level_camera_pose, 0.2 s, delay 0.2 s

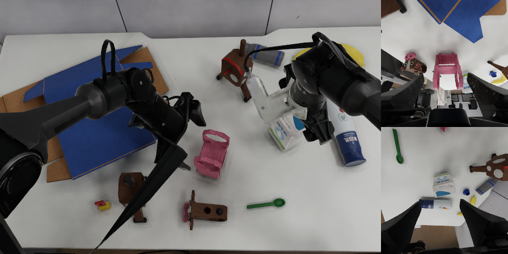R 191 687 317, 12 99 10, -32 -6 95, 86. L -37 739 278, 46 87 -16, 33 0 95, 100. Camera 851, -5 92 40, 100 5 0
R548672329512599510468494595086 L491685320546587484533500595100

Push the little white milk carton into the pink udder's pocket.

R546675331515599509459498591085 L492685320548586483531501595100
